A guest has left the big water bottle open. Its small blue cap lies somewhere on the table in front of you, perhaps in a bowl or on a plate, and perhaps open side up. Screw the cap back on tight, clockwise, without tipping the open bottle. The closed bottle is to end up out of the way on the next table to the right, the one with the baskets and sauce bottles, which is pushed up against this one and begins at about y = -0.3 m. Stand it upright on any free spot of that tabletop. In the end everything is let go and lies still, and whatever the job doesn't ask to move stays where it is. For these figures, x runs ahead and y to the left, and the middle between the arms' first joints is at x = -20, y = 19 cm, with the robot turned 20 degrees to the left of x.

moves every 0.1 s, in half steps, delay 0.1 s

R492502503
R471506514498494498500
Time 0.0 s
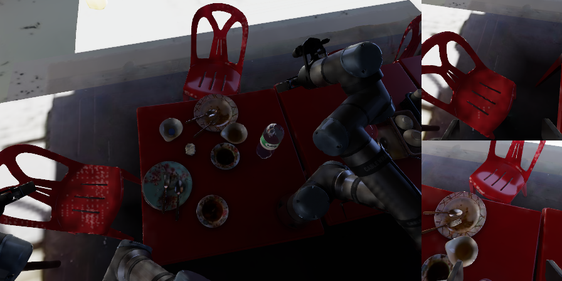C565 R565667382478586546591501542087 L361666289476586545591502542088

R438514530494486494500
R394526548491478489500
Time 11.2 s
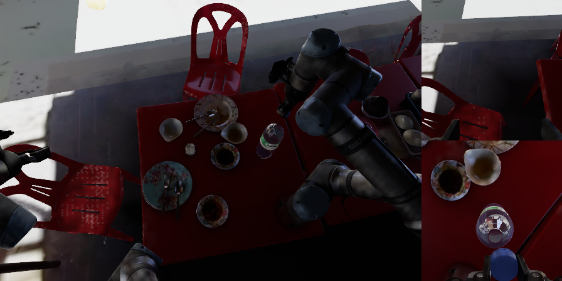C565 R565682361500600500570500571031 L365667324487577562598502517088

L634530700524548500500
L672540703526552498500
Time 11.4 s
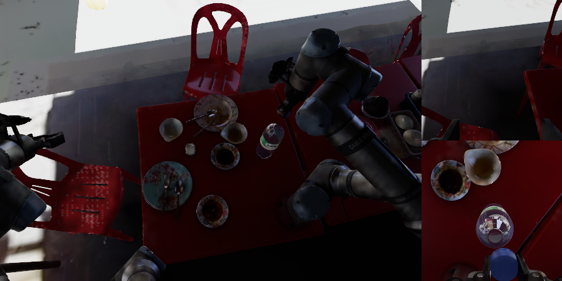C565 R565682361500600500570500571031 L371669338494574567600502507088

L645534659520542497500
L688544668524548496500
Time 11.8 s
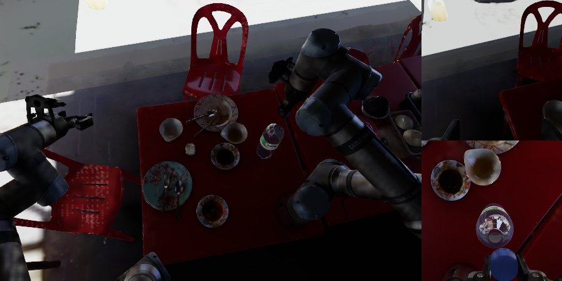C565 R565682361500600500570500571031 L390673360508567574599502487088

L743558630523550492500
L684544590517536493500
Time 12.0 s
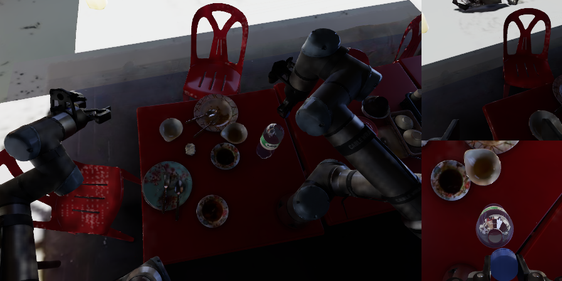C565 R565682361500600500570500571031 L403676369517563576597501477088

L736558588519544491500
L787572575521552489500
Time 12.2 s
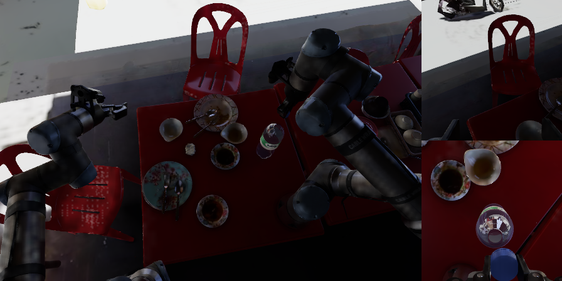C565 R565682361500600500570500571031 L416679375524560576595501469088

L741560556517544491500
L786572539519550489500
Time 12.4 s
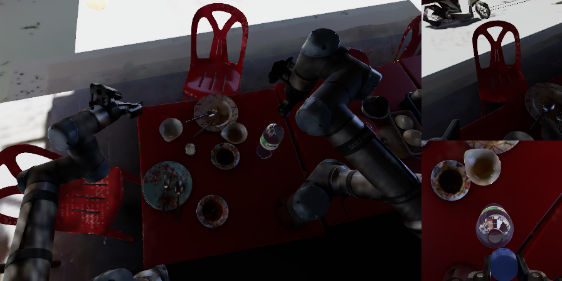C565 R565682361500600500570500571031 L431683380533556576592501460088

L713554522513538491500
L756566503515544489500
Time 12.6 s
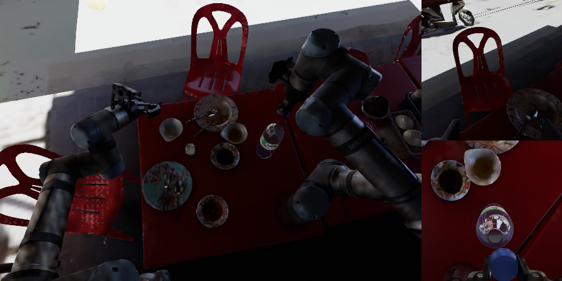C565 R565682361500600500570500571031 L447687383541553574587501451088

L792580479515550487500
L740566476513540489500
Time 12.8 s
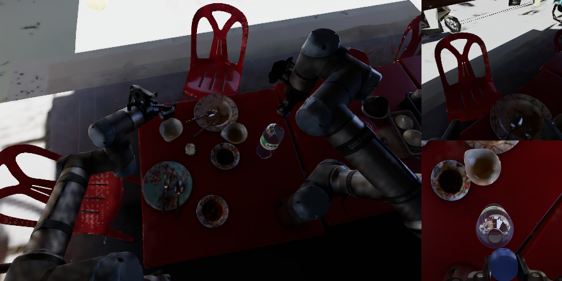C565 R565682361500600500570500571031 L461691384549549572583500444088

L768576452513546487500
L696556458509534491500
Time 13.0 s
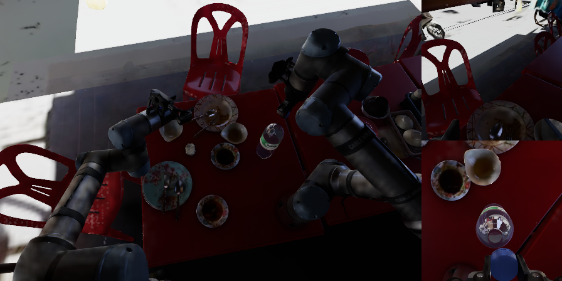C565 R565682361500600500570500571031 L478695383557546568577500436088

L723566434511540489500
L739574411511542487500
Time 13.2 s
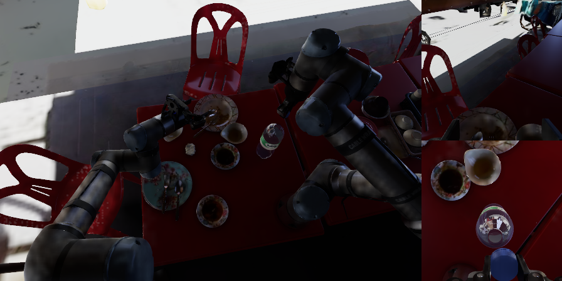C565 R565682361500600500570500571031 L491699380563543564571500430088

L694560424509534489500
L704566405509536489500
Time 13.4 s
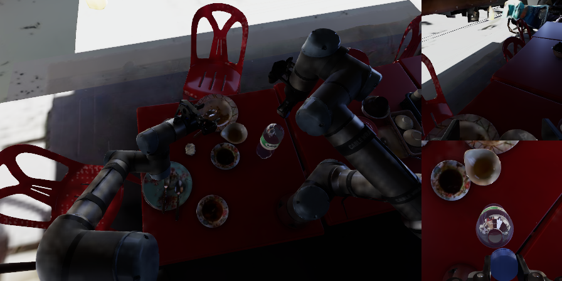C565 R565682361500600500570500571031 L505703376569540560565500424088

L698568392507538488500
L695570382507538488500
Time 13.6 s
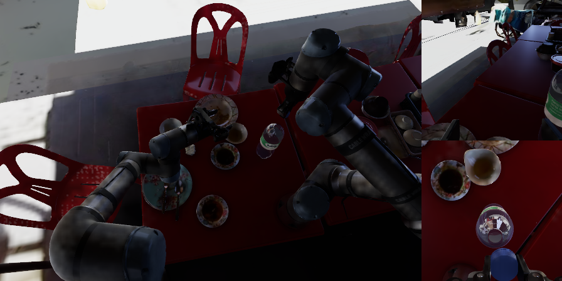C565 R565682361500600500570500571031 L517707370575537555560500420088

L679566381507536490500
L648556393505530490500
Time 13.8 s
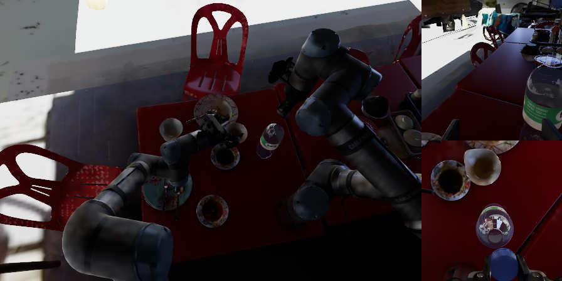C565 R565682361500600500570500571031 L529711364580535550553500415088

L608542418504522494500
L568526445502514496500
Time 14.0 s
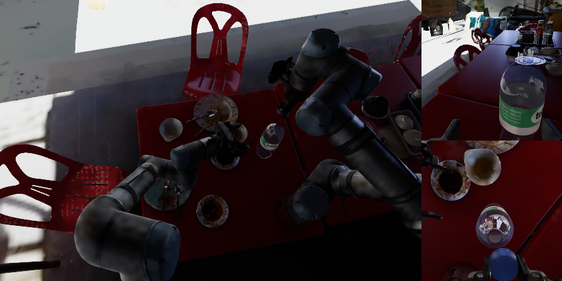C565 R565682361500600500570500571031 L538715357583533545547500412088

L539516467500508498500
L519508483
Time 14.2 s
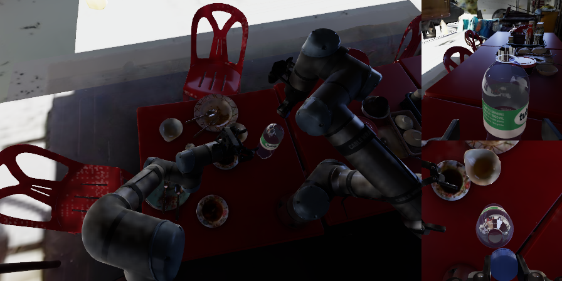C565 R565682361500600500570500571031 L543717353585531542544500410088

L511504491
L504504496
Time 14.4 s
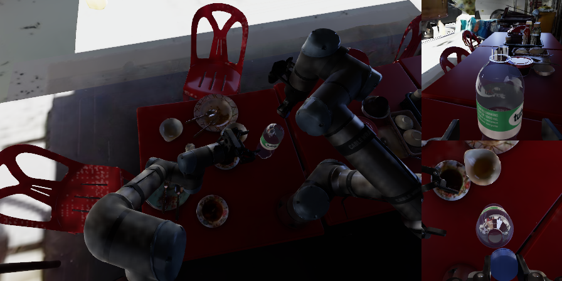C565 R565682361500600500570500571031 L545717352586531541543500410088

L504502498
hold
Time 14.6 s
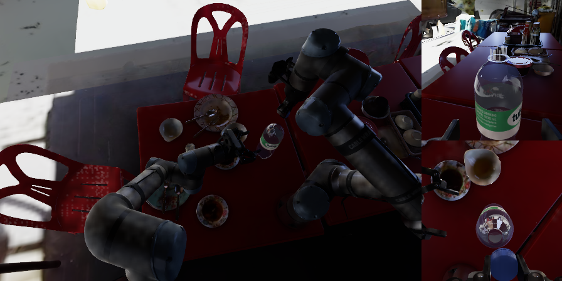C565 R565682361500600500570500571031 L545717351586531541543500410088

hold
hold
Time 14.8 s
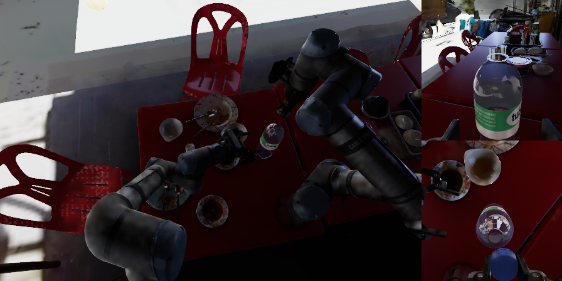C565 R565682361500600500570500571031 L545717351586531541543500410088

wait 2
R500506500 L510504505
R500512498 L519510509
R500518498 L529514514
R498522498 L535516517
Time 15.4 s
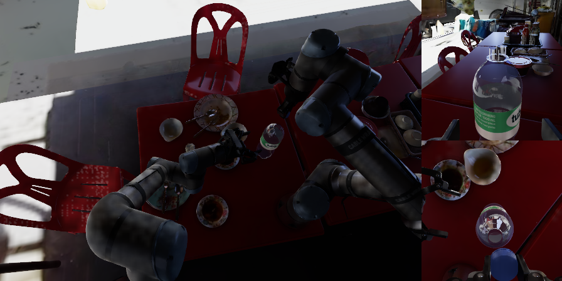C565 R565682361501600500570500571031 L546718352586531540543499410088

R498522498 L539516517
R498524498 L539516519
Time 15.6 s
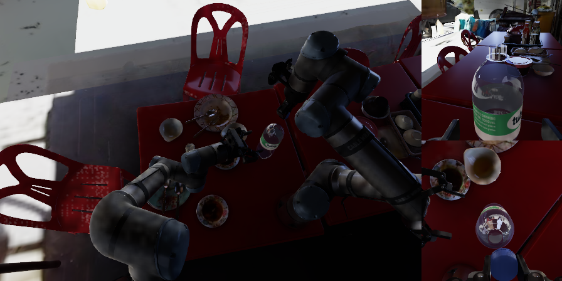C565 R565683361501600500570500571031 L548719353586531540543499410088

R498524498 L541518519
R498520498 L535514517
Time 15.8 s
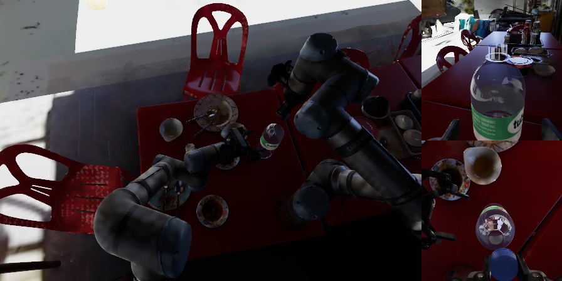C565 R565685361501600500570500571031 L551720354586531540543499410088

R498524498 L535514517
R498526498 L535514517
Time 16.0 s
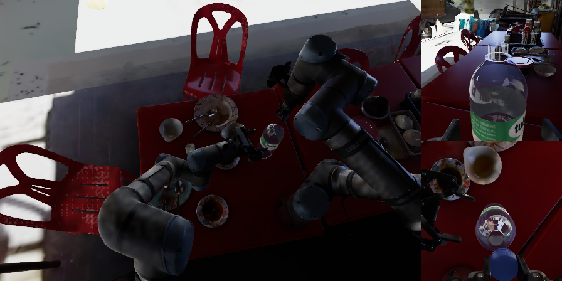C565 R565686361501600500570500571031 L553721355586531540543500410088

R498528498 L535514517
R498530498 L535514517
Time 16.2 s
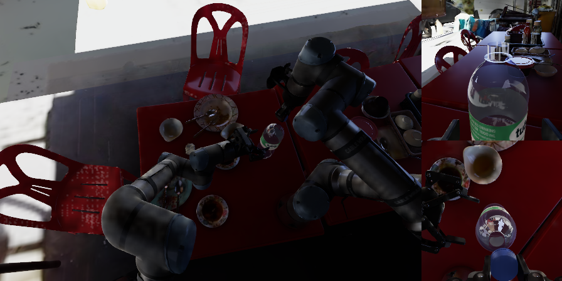C565 R564688360501600500570500571031 L555721356586531540543500410088

R498528498 L533514516
R498526498 L531512516
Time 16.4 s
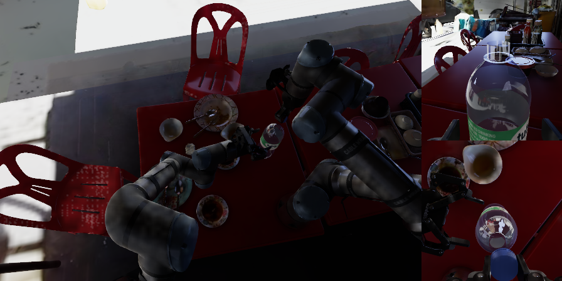C565 R564689360501600500570500571031 L557722357586531540543500410088

R498520500 L523510512
R498520500 L521508512
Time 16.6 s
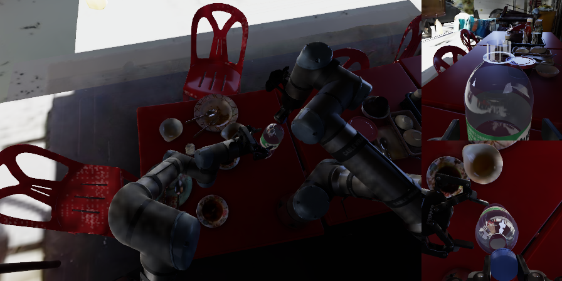C565 R564691360501600500570500571031 L559723358586531540543500410088

R498520500 L519508509
R498522498 L519508509
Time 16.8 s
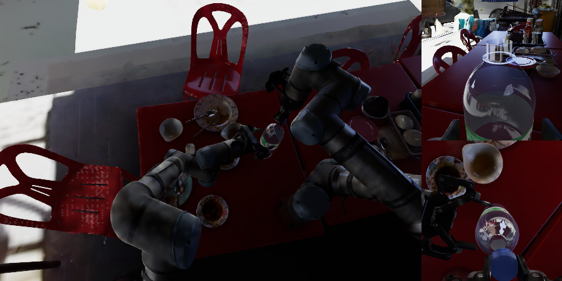C565 R564692360501600500570500571031 L561724358586531540543500410088

R498522498 L519508509
R498520498 L517508509
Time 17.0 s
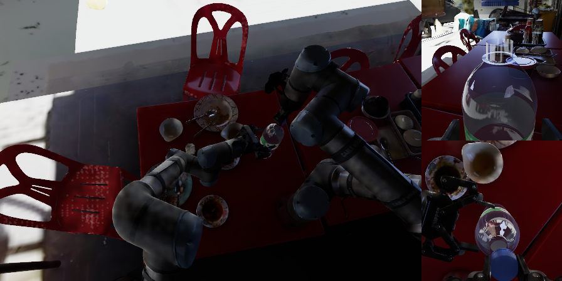C565 R564694360501600500570500571031 L562724359586531540543500410088

R498520498 L517506509
R498518498 L516506507
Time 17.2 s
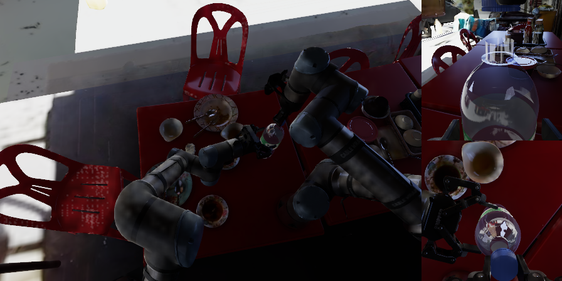C565 R564695360501600500570500571031 L563724359586531540543500410088

R498516500 L514506507
R498514500 L512506507
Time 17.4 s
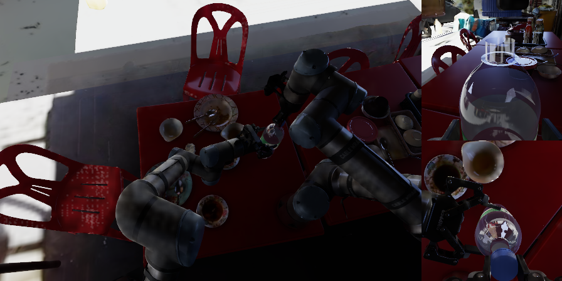C565 R564696360501600500570500571031 L564725360586531540543500410088

R498512500 L510506507
R498510500 L508504505
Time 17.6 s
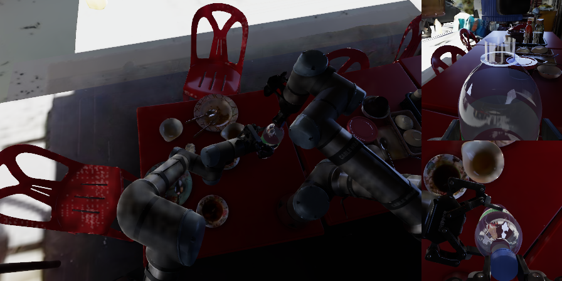C565 R564697360501600500570500571031 L565725360586531540543500410088

R498506500 L508504505
R498504500 L508502505
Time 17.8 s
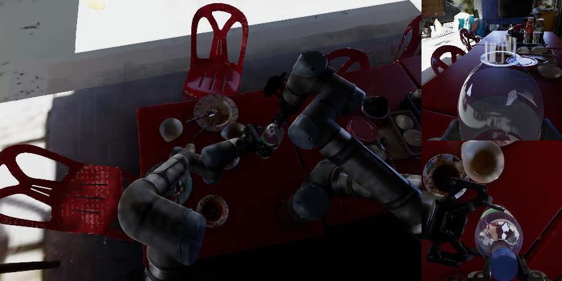C565 R564697360501600500570500571031 L565725361586531540543500410088

L508502505
L506502504
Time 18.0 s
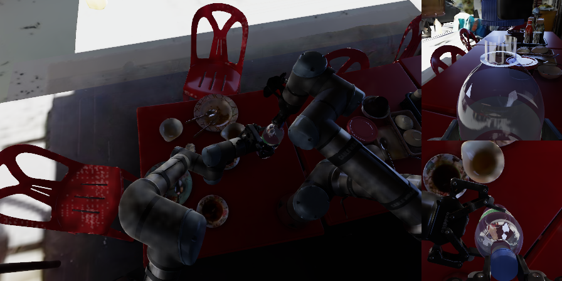C565 R564698360501600500570500571031 L566725361586531540543500410088

L506504502
L506504502
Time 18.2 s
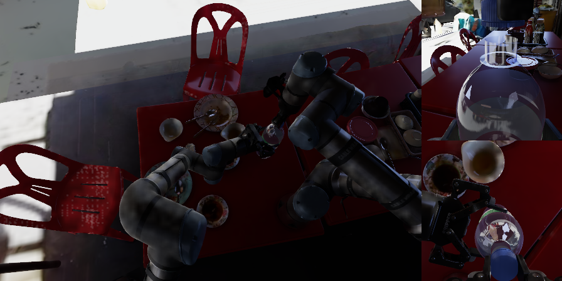C565 R564698360500600500570500571031 L566725361586531540543500410088

L506504502
L506504502
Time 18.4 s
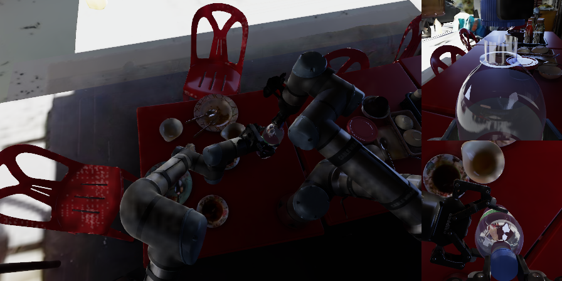C565 R564698360500600500570500571031 L567726361586531540543500410088

L506502502
L502502502500500500460
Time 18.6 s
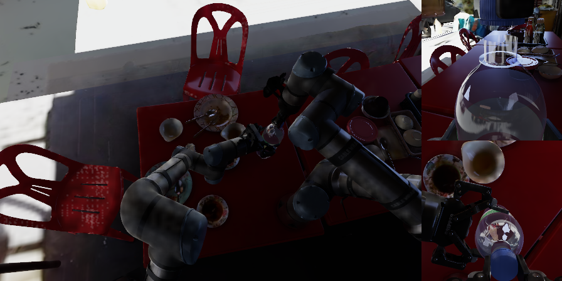C565 R564698360500600500570500571031 L567726361586531540543500410088

L500502502500500500460
L496502500500500500460
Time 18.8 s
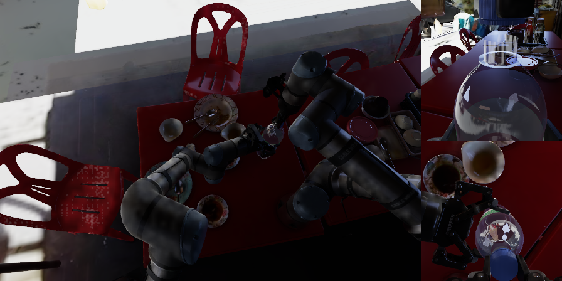C565 R564698360500600500570500571031 L567726361586531540543500410088

L494500500
L494502500500500500460
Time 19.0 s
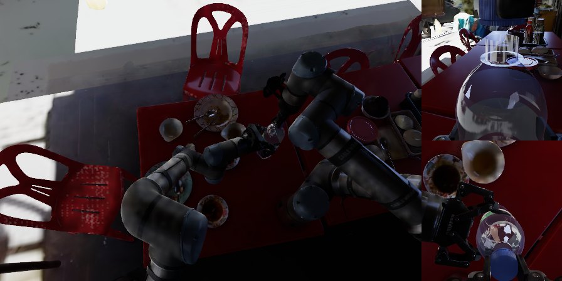C565 R564698360500600500570500571031 L567726361586531540543500410077

L494502500500500500460
L496502500500500500460
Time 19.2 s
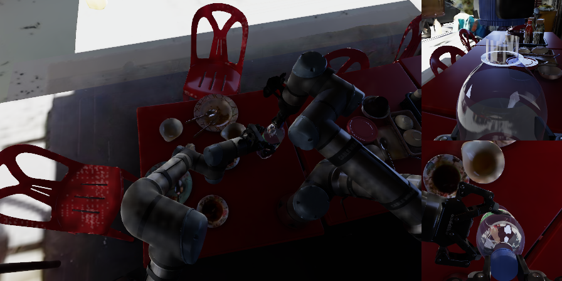C565 R564698360500600500570500571031 L567726361586531540543500409075

L496502500500500500460
hold
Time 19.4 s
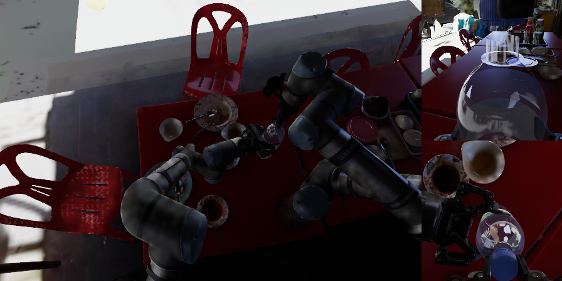C565 R564698360500600500570500571031 L567726361586531540542500409075

L496502500
L496502500
hold
R502504498
R502506498
R504510498
R504512498
R502510498
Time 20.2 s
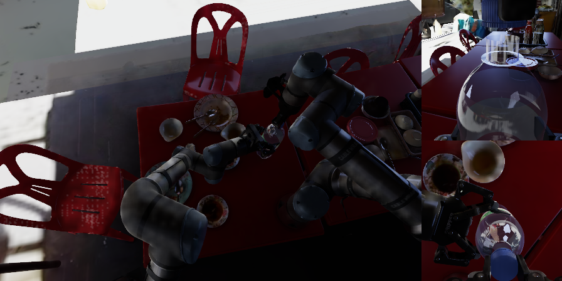C565 R564698359500600500570500571031 L567726361586531540542500409075

R502508500
R500508500
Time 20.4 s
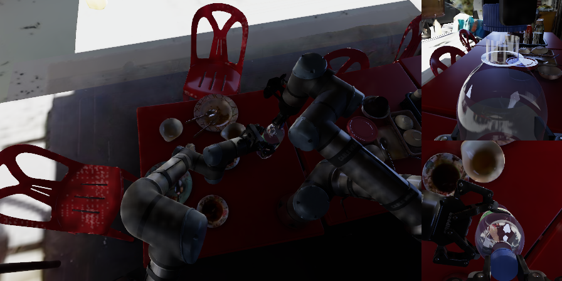C565 R564699359500600500570500571031 L567726361586531540542500409075

R500508500
R500510500
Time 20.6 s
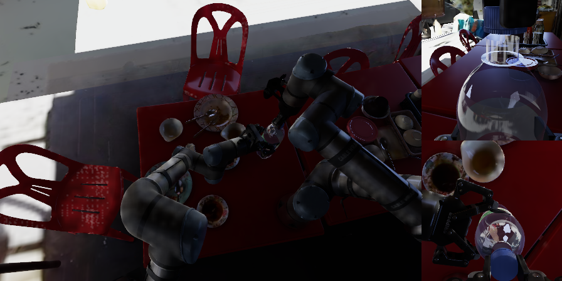C565 R564699359500600500570500571031 L567726361586531540542500409075

R500510500
R500510500
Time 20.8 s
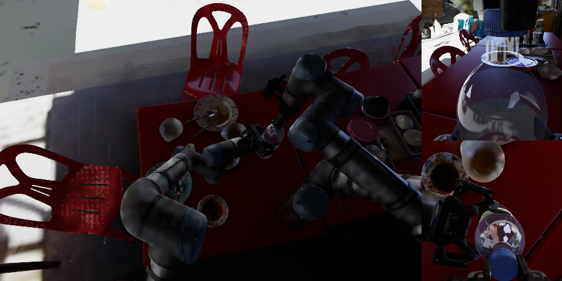C565 R564700359500600500570500571031 L567726361586531540542500409075

R500510500
R500510500
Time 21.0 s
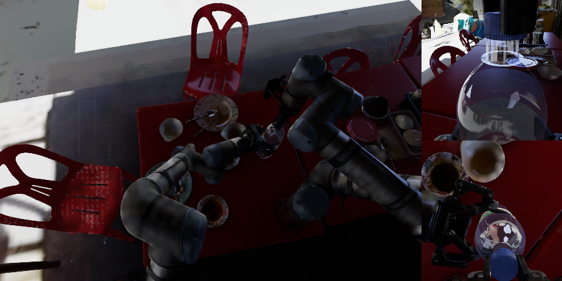C565 R564700359500600500570500571031 L567726361586531540542500409075

R500510500
R500510500
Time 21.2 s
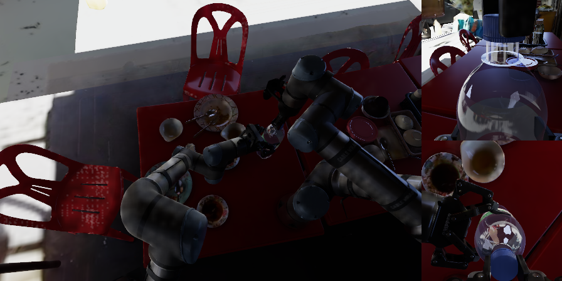C565 R564701359500600500570500571031 L567726361586531540542500409075

R502510498
R502510498
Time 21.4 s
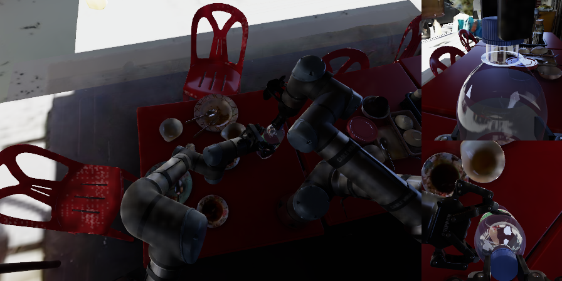C565 R564701360500600500570500571031 L567726361586531540542500409075

R502508498
R502506500
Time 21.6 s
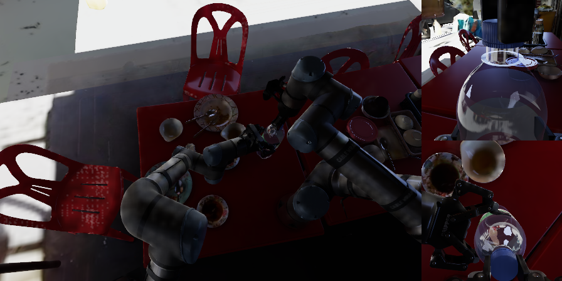C565 R564702359500600500570500571031 L567726361586531540542500409075

R502504500
R502504500
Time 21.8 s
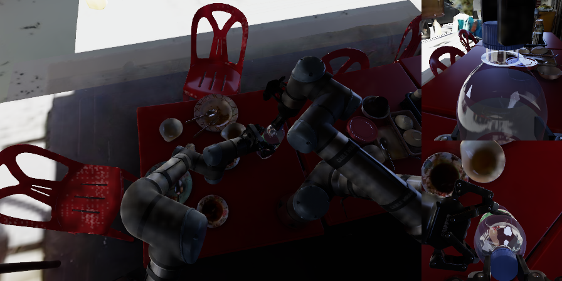C565 R564702359500600500570500571031 L567726361586531540542500409075

hold
hold
hold
hold
hold
R502504500
R502504500
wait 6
R500512500500516500490
R500514500500532500490
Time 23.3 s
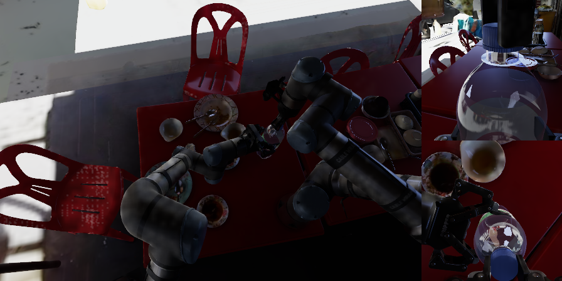C565 R564702359500600500570500571031 L567726361586531540542500409075

R500514500500548500490
R502514498500558500490
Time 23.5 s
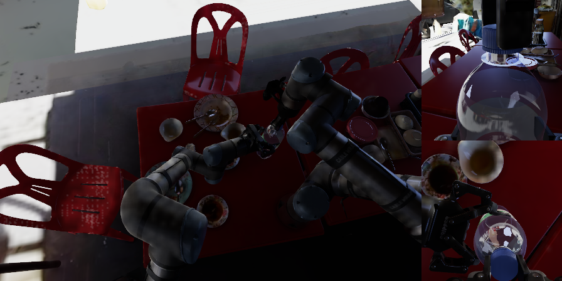C565 R564703360500600500574500567031 L567726361586531540542500409075

R502512498500562500490
R504510498500564500490
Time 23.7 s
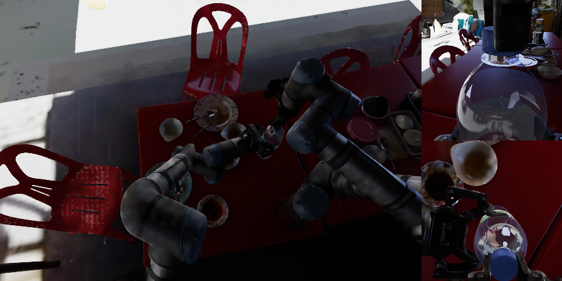C565 R564703360499600500581500558031 L567726361586531540542500409075

R504508498500566498490
R504506498498566498490
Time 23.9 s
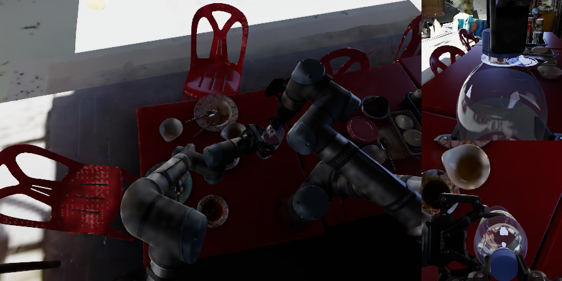C565 R564704360499600500588500547031 L567726361586531540542500409075

R504506498498566498490
R502504498498566498490
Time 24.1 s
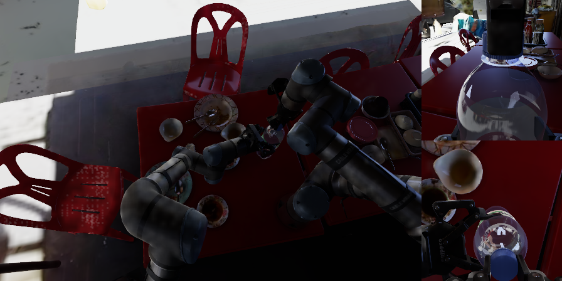C565 R564704359499600500594500534031 L567726361586531540542500409075

R502506500500566498490
R502506500500566500490
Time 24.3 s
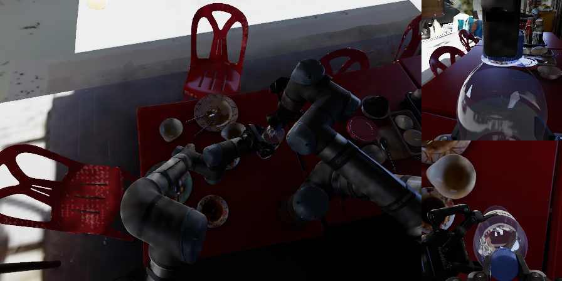C565 R564704359500600500598500521031 L567726361586531540542500409075

R502506500500566500490
R502508500500566500490
